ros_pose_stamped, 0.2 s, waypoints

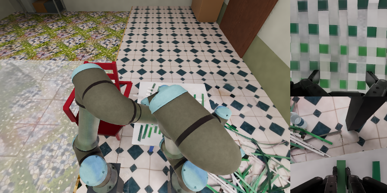R 224 -387 18, -13 2 -99, 20 98 0, 16. L 415 -108 4, 0 0 -100, 98 -21 0, 87. Camera -127 -23 908, 64 4 -77, 4 -100 -1
right_pose: {position: {x: 0.2243, y: -0.3868, z: 0.0181}, orientation: {x: -0.102, y: -0.992, z: -0.005, w: 0.068}}
right_gripper: {position: 0.0165}
left_pose: {position: {x: 0.4147, y: -0.1080, z: 0.0036}, orientation: {x: -0.777, y: -0.630, z: -0.001, w: 0.001}}
left_gripper: {position: 0.0874}

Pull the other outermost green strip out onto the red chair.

right_pose: {position: {x: 0.2211, y: -0.4036, z: 0.0191}, orientation: {x: -0.103, y: -0.992, z: -0.005, w: 0.068}}
right_gripper: {position: 0.0000}
left_pose: {position: {x: 0.4147, y: -0.1079, z: 0.0036}, orientation: {x: -0.777, y: -0.630, z: -0.001, w: 0.001}}
